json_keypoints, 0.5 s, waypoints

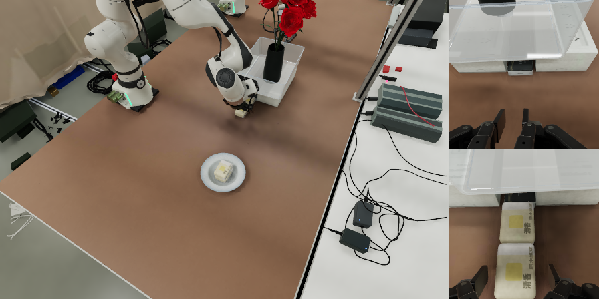R 505 -373 29, -1 51 -86, 100 2 0, 79. L 491 142 73, 1 -65 -76, -100 -2 1, 28. Camera 855 -1141 872, -30 50 -81, 87 49 -2
{"right": {"points": [506.0, -433.6, 132.0, 455.0, -373.9, 28.5, 554.3, -371.7, 28.5]}, "left": {"points": [490.0, 219.4, 164.8, 467.1, 141.5, 73.3, 514.6, 142.5, 72.9]}}

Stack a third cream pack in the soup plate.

{"right": {"points": [503.0, -433.9, 131.9, 468.1, -373.8, 28.5, 535.2, -372.8, 28.2]}, "left": {"points": [490.0, 219.4, 164.6, 466.6, 141.3, 73.3, 514.9, 142.3, 72.8]}}
